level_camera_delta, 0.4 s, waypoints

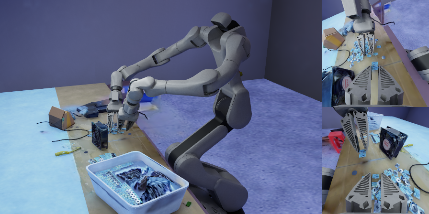R -264 801 1816, 1 71 -70, -100 -6 -7, 35. L -200 750 1727, -26 82 51, 97 24 11, 26. Camera 823, 0 34 94, 100 0 0

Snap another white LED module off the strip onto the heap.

R500499500499500499505 L500500500500500500474
